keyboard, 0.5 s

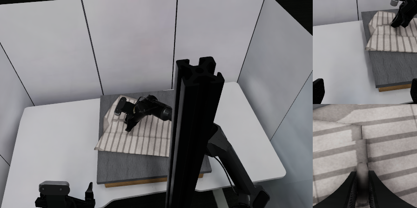R -128 916 704, -45 84 30, 32 -16 94, 12. L -256 763 331, 1 46 89, 100 2 -2, 99. Camera 1049, 0 75 66, 100 0 0

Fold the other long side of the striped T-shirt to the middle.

R> d1 w3 x12
